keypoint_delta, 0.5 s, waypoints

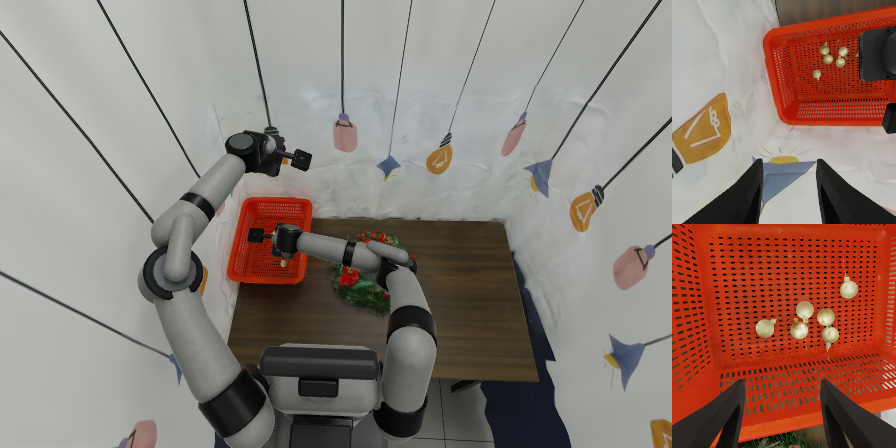R -180 1073 549, -23 95 23, 10 -21 97, 47. L -173 784 635, 2 97 26, -22 26 -94, 33. Camera 1244, -1 86 51, 100 1 0

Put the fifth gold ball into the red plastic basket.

R571455485498504486506500510 L499500500499501496501499504
